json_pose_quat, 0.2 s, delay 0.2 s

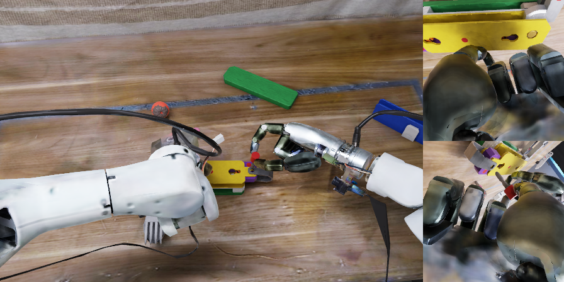R 510 -118 114, -4 93 -37, -100 -5 0, 13, tips -7 -147 241, -7 -168 241, 5 -144 145, 30 -140 147, 46 -147 132. L 545 -14 68, 14 -23 -96, 88 48 1, 0, tips -38 162 224, -40 169 226, -22 150 141, 1 149 140, 15 160 128. Camera 29 42 881, 57 -9 -82, -15 -99 0
{"right": {"position": [0.510, -0.118, 0.114], "rotation": [0.388, -0.597, 0.571, 0.407], "gripper": 0.013, "thumb": [-0.007, -0.147, 0.241], "index": [-0.007, -0.168, 0.241], "middle": [0.005, -0.144, 0.145], "ring": [0.030, -0.140, 0.147], "little": [0.046, -0.147, 0.132]}, "left": {"position": [0.545, -0.014, 0.068], "rotation": [0.118, 0.505, 0.853, -0.064], "gripper": 0.000, "thumb": [-0.038, 0.162, 0.224], "index": [-0.040, 0.169, 0.226], "middle": [-0.022, 0.150, 0.141], "ring": [0.001, 0.149, 0.140], "little": [0.015, 0.160, 0.128]}}

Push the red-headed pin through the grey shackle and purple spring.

{"right": {"position": [0.510, -0.117, 0.109], "rotation": [0.388, -0.596, 0.571, 0.410], "gripper": 0.000}, "left": {"position": [0.544, -0.014, 0.059], "rotation": [0.117, 0.505, 0.852, -0.065]}}
